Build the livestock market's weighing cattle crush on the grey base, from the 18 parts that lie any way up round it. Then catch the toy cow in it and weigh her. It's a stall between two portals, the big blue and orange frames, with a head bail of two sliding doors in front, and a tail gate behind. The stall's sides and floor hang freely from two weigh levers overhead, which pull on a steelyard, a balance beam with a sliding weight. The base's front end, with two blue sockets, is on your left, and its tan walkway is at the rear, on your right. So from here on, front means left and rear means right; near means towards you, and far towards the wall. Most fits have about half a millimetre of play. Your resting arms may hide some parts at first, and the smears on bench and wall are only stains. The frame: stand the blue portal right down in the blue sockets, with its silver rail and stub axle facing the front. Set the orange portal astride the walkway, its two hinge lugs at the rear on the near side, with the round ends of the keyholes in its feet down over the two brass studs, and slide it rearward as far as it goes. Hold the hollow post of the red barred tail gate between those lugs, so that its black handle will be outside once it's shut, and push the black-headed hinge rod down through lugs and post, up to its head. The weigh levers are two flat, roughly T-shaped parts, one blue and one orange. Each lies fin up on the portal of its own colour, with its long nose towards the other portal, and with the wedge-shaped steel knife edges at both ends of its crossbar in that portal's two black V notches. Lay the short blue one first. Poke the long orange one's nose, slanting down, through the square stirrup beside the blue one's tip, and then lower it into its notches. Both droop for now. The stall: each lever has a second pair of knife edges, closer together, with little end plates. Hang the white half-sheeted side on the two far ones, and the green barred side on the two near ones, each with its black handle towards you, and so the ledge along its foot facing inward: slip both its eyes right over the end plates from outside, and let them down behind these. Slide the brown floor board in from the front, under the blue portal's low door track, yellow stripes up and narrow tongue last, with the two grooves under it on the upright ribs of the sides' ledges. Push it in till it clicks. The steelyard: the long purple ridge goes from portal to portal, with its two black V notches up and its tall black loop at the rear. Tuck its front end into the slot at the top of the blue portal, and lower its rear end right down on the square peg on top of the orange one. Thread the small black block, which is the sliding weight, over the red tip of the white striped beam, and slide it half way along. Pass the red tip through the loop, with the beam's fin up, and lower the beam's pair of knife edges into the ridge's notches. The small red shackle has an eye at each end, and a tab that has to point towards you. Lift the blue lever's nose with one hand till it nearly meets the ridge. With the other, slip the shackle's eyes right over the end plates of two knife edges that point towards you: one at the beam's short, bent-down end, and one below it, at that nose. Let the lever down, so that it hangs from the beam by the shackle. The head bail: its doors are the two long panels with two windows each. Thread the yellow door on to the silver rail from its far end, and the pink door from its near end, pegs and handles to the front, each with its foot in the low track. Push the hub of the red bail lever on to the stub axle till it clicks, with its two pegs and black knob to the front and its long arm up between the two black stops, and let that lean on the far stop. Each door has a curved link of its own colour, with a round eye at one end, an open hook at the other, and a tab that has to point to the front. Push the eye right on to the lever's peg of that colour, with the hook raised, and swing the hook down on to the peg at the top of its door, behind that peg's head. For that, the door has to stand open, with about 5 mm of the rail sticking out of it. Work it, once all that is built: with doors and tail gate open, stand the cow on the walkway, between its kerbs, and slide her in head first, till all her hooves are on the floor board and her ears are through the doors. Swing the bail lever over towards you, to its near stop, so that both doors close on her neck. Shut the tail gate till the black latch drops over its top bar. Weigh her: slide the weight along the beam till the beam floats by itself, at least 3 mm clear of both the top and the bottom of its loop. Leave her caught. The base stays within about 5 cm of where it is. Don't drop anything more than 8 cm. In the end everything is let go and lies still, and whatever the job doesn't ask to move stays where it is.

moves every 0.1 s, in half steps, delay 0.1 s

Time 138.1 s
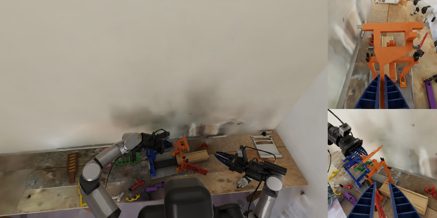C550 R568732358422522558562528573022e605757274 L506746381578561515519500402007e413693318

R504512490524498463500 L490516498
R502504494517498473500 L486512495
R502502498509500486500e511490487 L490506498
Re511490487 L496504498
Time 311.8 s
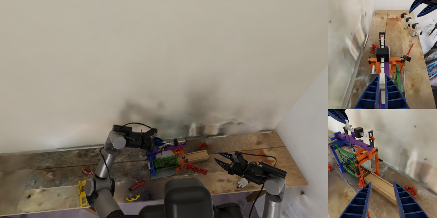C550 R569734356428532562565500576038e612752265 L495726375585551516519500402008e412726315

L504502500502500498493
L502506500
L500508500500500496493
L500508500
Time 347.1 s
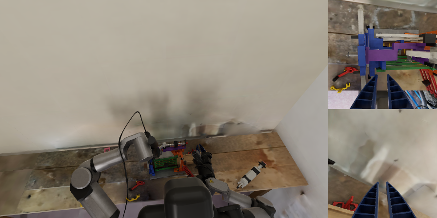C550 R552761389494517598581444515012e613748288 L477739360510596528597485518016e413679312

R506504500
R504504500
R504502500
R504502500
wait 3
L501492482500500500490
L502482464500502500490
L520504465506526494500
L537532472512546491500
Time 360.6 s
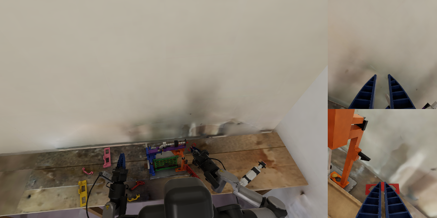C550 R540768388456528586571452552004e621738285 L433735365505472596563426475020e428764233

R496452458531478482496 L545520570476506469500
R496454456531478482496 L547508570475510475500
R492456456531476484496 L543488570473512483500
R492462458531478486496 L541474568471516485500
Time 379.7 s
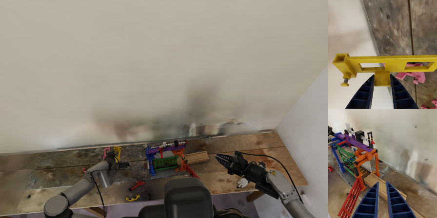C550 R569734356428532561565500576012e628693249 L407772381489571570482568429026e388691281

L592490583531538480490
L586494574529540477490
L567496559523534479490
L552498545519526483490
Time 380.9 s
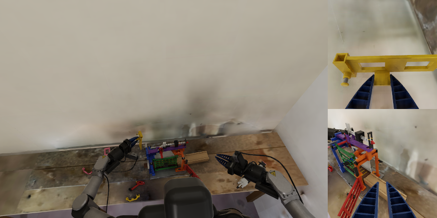C550 R569734356428532561565500576012e628693249 L446768410564519575487598486026e399735294

L544480502519524481490
L556480493519524481490
L539486476511514489490
L518492463
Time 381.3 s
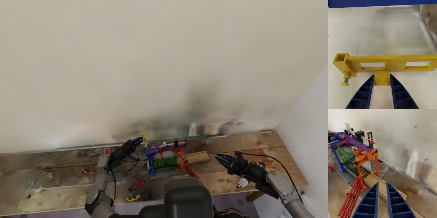C550 R569734356428532561565500576012e628693249 L456766408577501563499600499026e409743302

L501496472
L499500490
L498494502
L498494502
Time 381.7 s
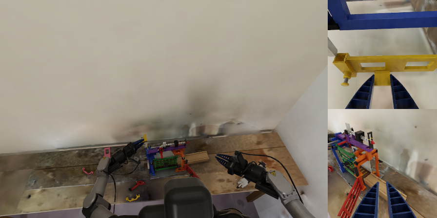C550 R569734356428532561565500576012e628693249 L457765404578501563499600500026e406744298

L498494502
L498494502
L500496502
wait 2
L500496498
L502496494
L500500492
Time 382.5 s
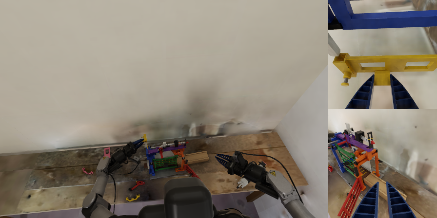C550 R569734356428532561565500576012e628693249 L457764404578500563499600500026e406743297

L500504492
L500502492498500500490
L500502492
L500502492
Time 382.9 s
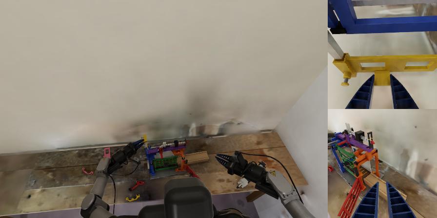C550 R569734356428532561565500576012e628693249 L458764402578500563499600500026e405743296

L500504492
L498504492
L498504492
L500502492
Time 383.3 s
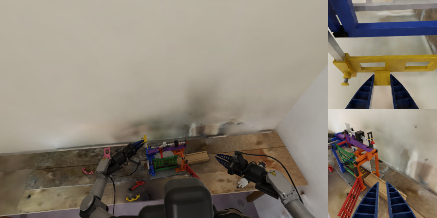C550 R569734356428532561565500576012e628693249 L458764401578501563500600500026e404743294

L501502490
L501500490
L500500492
L500500492
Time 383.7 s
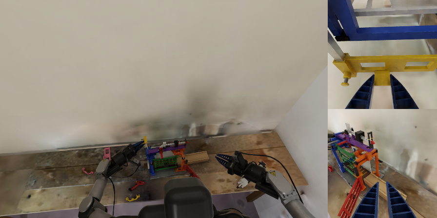C550 R569734356428532561565500576012e628693249 L458764399578501563499600499026e403743293

L500500492
L500500492
L500500492
L500500492
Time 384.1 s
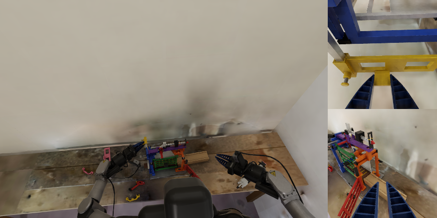C550 R569734356428532561565500576012e628693249 L458764398578501563499600499026e402743291

L500500492
L502500492
L502500492
L500500492
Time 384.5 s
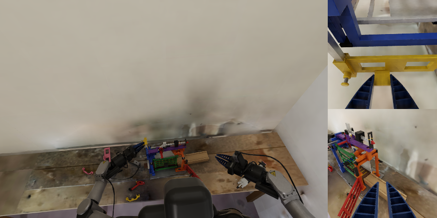C550 R569734356428532561565500576012e628693249 L459764397578501563499600499026e401743290

L500500492
L500500492
L500500492
L500500492
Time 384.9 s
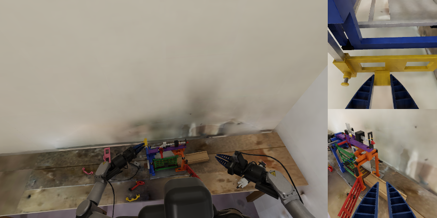C550 R569734356428532561565500576012e628693249 L459764395578501563499600499026e401743289

L500500492
L500500492
L500500492
L500500492
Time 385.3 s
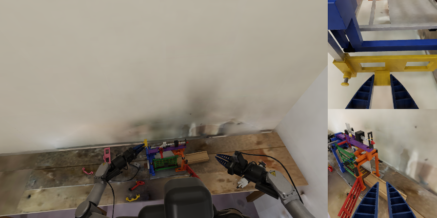C550 R569734356428532561565500576012e628693249 L459764394578501563499600499026e400743287

L500500492
L500500492
L502500492
L502500492
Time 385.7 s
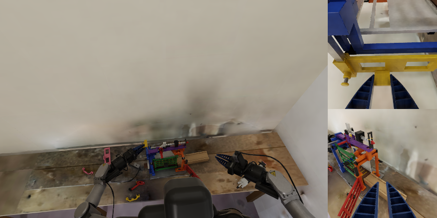C550 R569734356428532561565500576012e628693249 L459764392578501563499600499026e399743286

L501500490
L500500492
L500500492
L501500490
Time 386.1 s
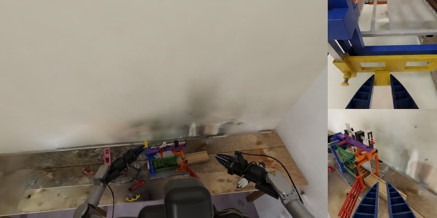C550 R569734356428532561565500576012e628693249 L459764391578501563499600499026e399743285

L501502490
L500500500
L500500500
hold
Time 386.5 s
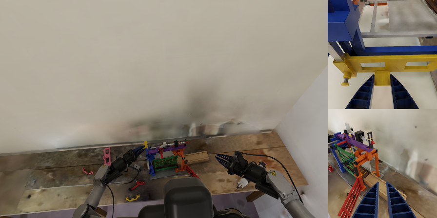C550 R569734356428532561565500576012e628693249 L459764390578501563500600500026e398743284

hold
L500500496
L500500494
L500500492
L500500494
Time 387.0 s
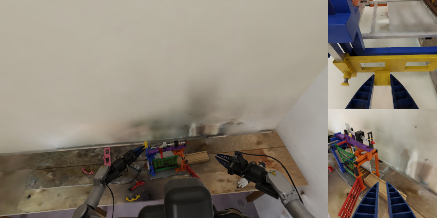C550 R569734356428532561565500576012e628693249 L460764389578501563499600499026e398743283

L500500492
L500500492
L500500492
L500500494
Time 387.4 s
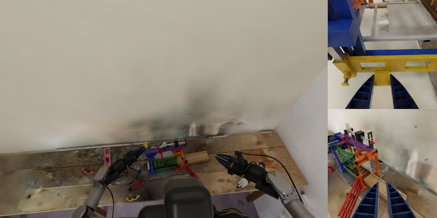C550 R569734356428532561565500576012e628693249 L460764388578501563499600499026e397743282

hold
hold
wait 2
L500500500500500500514
L500500500500500500508
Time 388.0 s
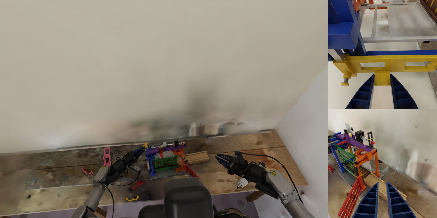C550 R569734356428532561565500576012e628693249 L460764388578501563499600499026e397743281

L500500500500500500506
hold
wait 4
L490500492
L479500483
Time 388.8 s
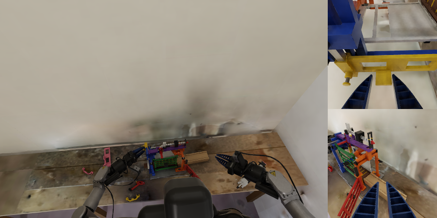C550 R569734356428532561565500576012e628693249 L460764387578501563500600500034e397743281

L465500474
L461500470
L475500481
L492500494
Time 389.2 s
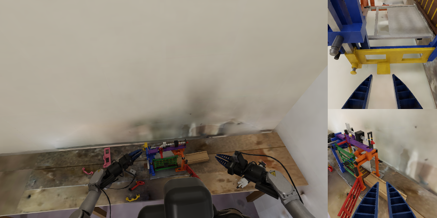C550 R569734356428532561565500576012e628693249 L454764382578501563499600499034e395741277

hold
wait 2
L494500502492490494500
L490502501487482489500
L480506497475472485500
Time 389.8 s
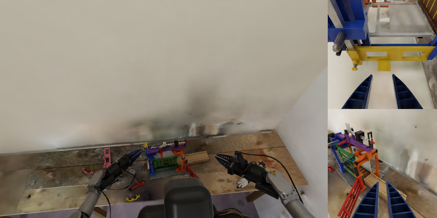C550 R569734356428532561565500576012e628693249 L452764382575501567502600496034e394740274

L470506498467464478500
L460506494463460476500
L450508493461456476500
L442506493463456478500
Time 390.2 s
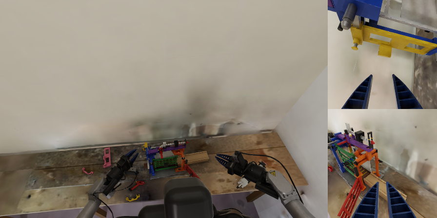C550 R569734356428532561565500576012e628693249 L445765383554509584522594475034e392739263

L438506493463458478500
L434508493461458478500
L430508492461456478500
L426506494463456478500
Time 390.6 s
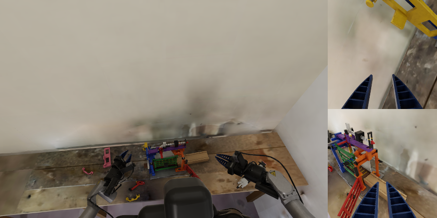C550 R569734356428532561565500576012e628693249 L431768382528529592548579461034e391735256

L424506496463456480500e479454519
L422508496463456480500e476444535
L424506498465456480500
L424508498465454478500
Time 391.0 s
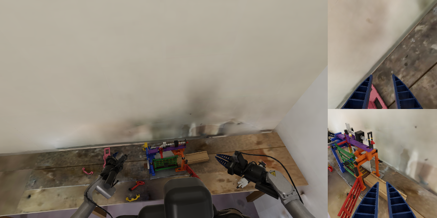C550 R569734356428532561565500576012e628693249 L414771380504552585573557461034e387728260

L424508502465454478500
L428512502465456478500
L430514502465454478500e503476566
L434516505465454476500e508488573
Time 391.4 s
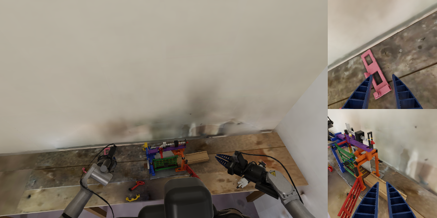C550 R569734356428532561565500576012e628693249 L399775378489575566591533477034e386722271

L440518507467456476500
L454520508469458476500
L466522508471462475500
L476520509477468477500
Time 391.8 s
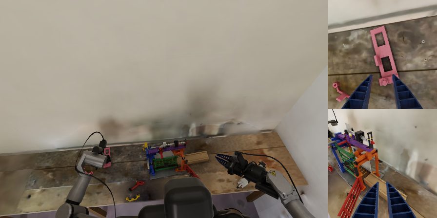C550 R569734356428532561565500576012e628693249 L386780378486591540599514503034e390722286

L480520507479470479500
L488518507481476481500
L496516508485480485500
L502508506492490492500
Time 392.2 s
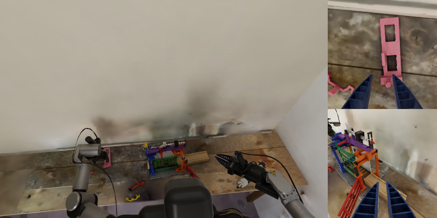C550 R569734356428532561565500576012e628693249 L382785379493597523598502521034e396722298

L502502504
hold
hold
hold
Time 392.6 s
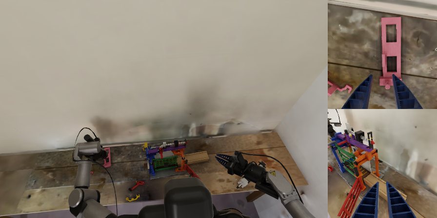C550 R569734356428532561565500576012e628693249 L382785379495598521597500524034e398722302

L504518506500498498500
L501536510500498494500
L499544510
L499542510
L502532508
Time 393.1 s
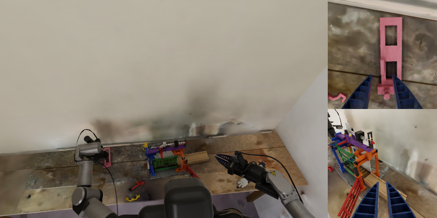C550 R569734356428532561565500576012e628693249 L382792381497598522597497525034e400724304

L500522504
L498510504
hold
hold
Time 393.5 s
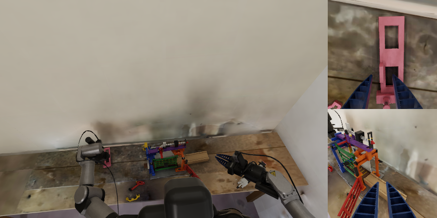C550 R569734356428532561565500576012e628693249 L382796382497598521597497525034e402726305

hold
L500500500500500500466
L500500500500500500466
L500500500500500500481
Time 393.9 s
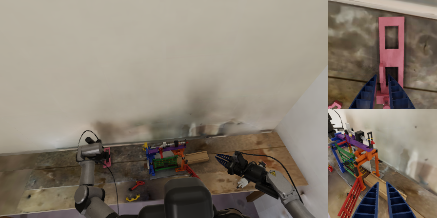C550 R569734356428532561565500576012e628693249 L382796382497598521597497525012e402726305

L500500500500500500495
L500500500500500500495
L500500500500500500495
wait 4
L500482500
L500464500
L510450497503488486495
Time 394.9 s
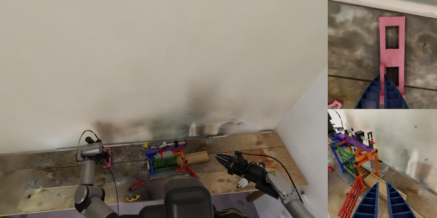C550 R569734356428532561565500576012e628693249 L382795381497598521597497525006e401725305

L523448487504476470495
L544448468502466460495
L563448449498462452495
L579452434494464452495
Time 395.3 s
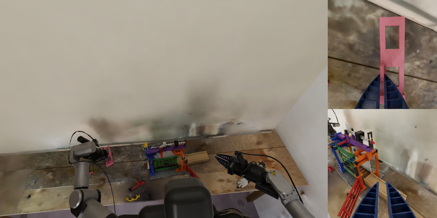C550 R569734356428532561565500576012e628693249 L391784377517596523587475543006e397723300

L586454426490466453495
L592460423488470457495
L592462423486472459495
L596466421484476461495e476504417
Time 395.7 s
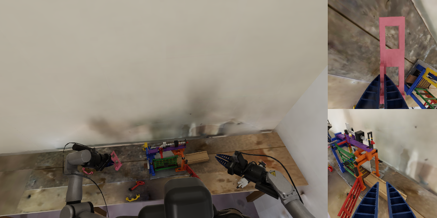C550 R569734356428532561565500576012e628693249 L410774363543587524559453565006e391727285

L596468421484476463495e480500417
L596472419480476463495
L598474421478478461495
L602474425476480459495
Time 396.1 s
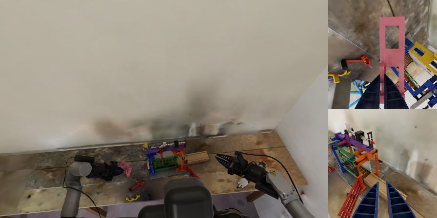C550 R569734356428532561565500576012e628693249 L432766348562575524531449581006e388730269

L604476427474480459495
L606478431470480454495
L603480435466482452495
L591484448462484452495
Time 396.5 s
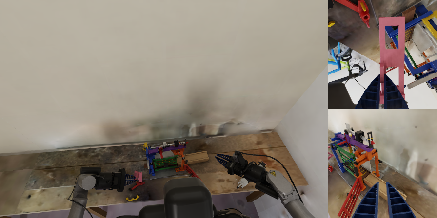C550 R569734356428532561565500576012e628693249 L454761333580556521502462593006e392738257

L580488462460488452495
L559504483462490454495
L542518500462494456495e536552506
L517516525477496475495
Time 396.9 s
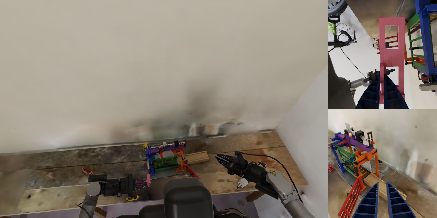C550 R569734356428532561565500576012e628693249 L468760328594531517485492599006e397746253

L502504542494500494495
L497498528
L500498506
hold
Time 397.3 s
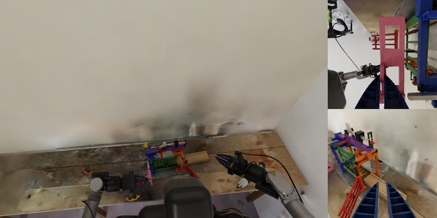C550 R569734356428532561565500576012e628693249 L469761333595525516484499599006e400750258

hold
L498500502
L498498504498502502495
L498498506
L500498506
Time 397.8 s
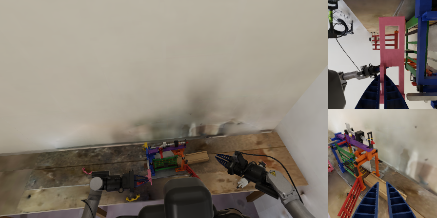C550 R569734356428532561565500576012e628693249 L469761334595526515484500599006e399750259

L500498506498502500495
L498498506
L498498506
L500500506
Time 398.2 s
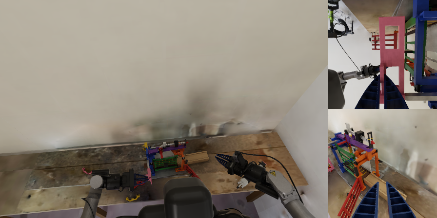C550 R569734356428532561565500576012e628693249 L469761335595526514485500599006e399750261

L500500506
L498500506
L498500506
L498500508
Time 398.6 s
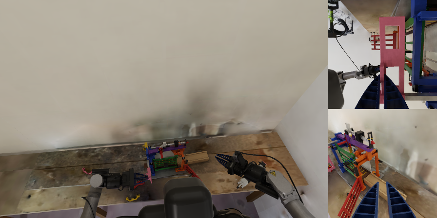C550 R569734356428532561565500576012e628693249 L469761337596526514485501599006e399750263

L500500508
L500500508
L500500506
L498500506
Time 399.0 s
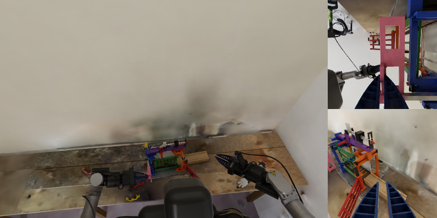C550 R569734356428532561565500576012e628693249 L468761338596526514485501599006e399750264

L498500506
L498500506
L500500506
L500500506
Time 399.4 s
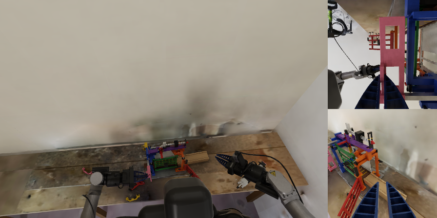C550 R569734356428532561565500576012e628693249 L468761339596526514485501599006e399750266

L498500506
L498500508
L500500508
L500500506
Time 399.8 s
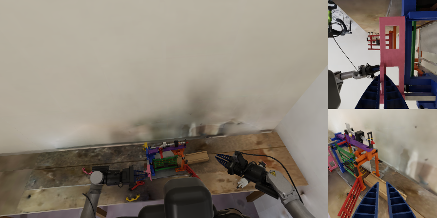C550 R569734356428532561565500576012e628693249 L468761341595526514485501599006e399750267

L500500506
L498500506
L498500506
L500500508
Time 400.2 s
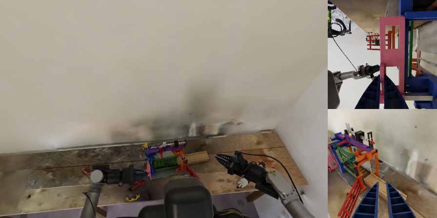C550 R569734356428532561565500576012e628693249 L468761342595526514485501599006e399750268

L500500508
L500500506
L500500506
L500500506
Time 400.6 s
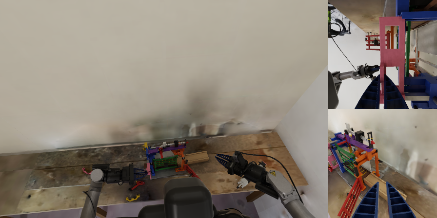C550 R569734356428532561565500576012e628693249 L467761344595526514485501599006e399750270

L500500506
L500500506
L500500506
L500500508
